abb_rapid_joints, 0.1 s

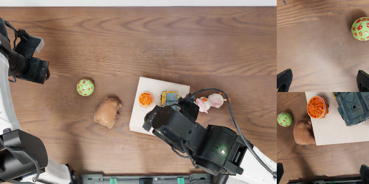R joints 58 65 67 -62 9 86, 165 -33 229, 40 33 -85, -40 -78 -49, 91. L joints 19 100 99 -79 8 33, 336 348 207, 20 -6 -98, -23 -97 1, 76. Camera 34 34 879, 33 -1 -94, -1 -100 1
T_ROB_R: MoveAbsJ [58.3,65.0,67.0,-61.9,9.3,86.2], vmax, fine, tool0;
T_ROB_R: g_MoveTo 90.6;
T_ROB_L: MoveAbsJ [18.7,100.1,98.6,-79.3,7.7,33.3], vmax, fine, tool0;
T_ROB_L: g_MoveTo 75.8;

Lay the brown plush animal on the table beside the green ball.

T_ROB_R: MoveAbsJ [56.7,58.0,64.6,-62.5,8.9,84.6], vmax, fine, tool0;
T_ROB_R: g_MoveTo 91.0;
T_ROB_L: g_MoveTo 76.1;
